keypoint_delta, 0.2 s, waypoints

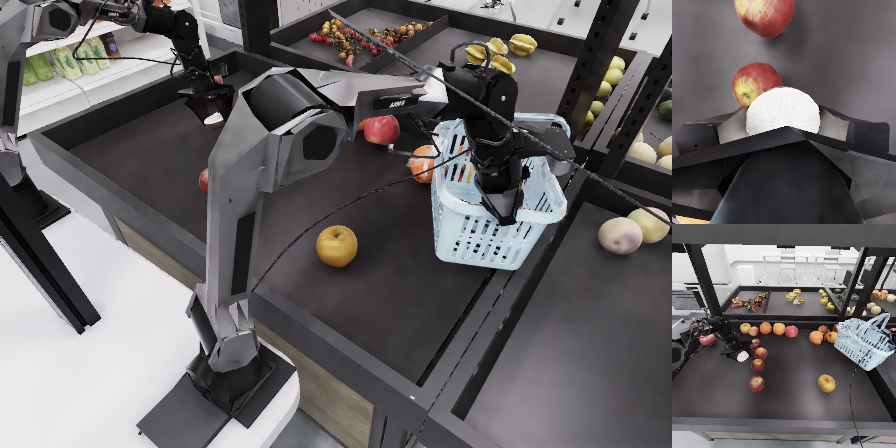R 259 457 480, 38 92 -1, 12 -4 99, 15. L -294 560 930, 21 97 -14, -89 25 38, 67. Camera 700, 0 70 71, 100 0 0

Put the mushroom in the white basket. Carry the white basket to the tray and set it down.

R480490527510497535502496505 L502482500545489475475506517
